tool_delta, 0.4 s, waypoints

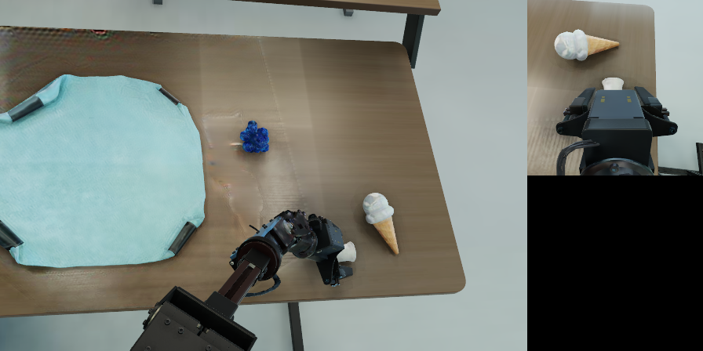R 235 713 257, 69 71 14, 19 0 -98, 48. Camera 743, 16 88 45, 98 -18 0

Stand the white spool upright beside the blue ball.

R496500509500499500500
